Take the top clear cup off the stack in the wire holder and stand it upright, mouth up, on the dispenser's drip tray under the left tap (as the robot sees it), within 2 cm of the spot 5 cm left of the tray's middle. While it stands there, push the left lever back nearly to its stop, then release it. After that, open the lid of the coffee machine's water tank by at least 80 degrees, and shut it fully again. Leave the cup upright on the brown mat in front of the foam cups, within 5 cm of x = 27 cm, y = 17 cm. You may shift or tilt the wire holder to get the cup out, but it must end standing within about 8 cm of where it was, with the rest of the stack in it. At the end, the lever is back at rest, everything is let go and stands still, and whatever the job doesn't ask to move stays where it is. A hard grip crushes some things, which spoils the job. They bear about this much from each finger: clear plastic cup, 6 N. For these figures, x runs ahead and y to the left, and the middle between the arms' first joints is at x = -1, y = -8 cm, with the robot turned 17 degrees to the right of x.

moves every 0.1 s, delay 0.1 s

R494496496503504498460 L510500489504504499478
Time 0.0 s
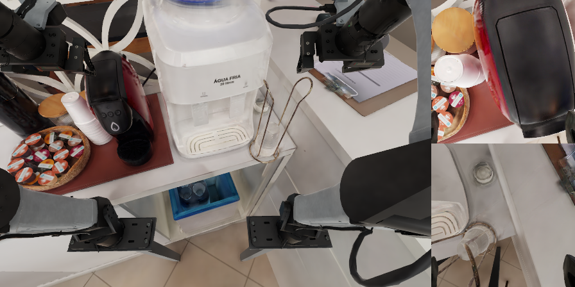C556 R555562345500591541600497505098 L420567345500588547600500501098

R489492491506508495460 L521500478509508498478
R487490489507510494460 L525497473511510498488
R488487485510513494473 L531490471515513497500
R492489484512516494482 L533490475516514497500
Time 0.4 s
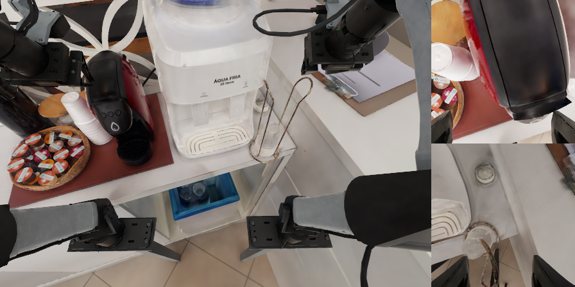C556 R550561342506589545600493501036 L425567337503584554600499495076

R494493486511516495495 L531496478513514496500
R495498484512518496500 L532496477513514496500
R497502484513519496500 L533495477514514496500
R498505484512518496500 L531495478513514496500
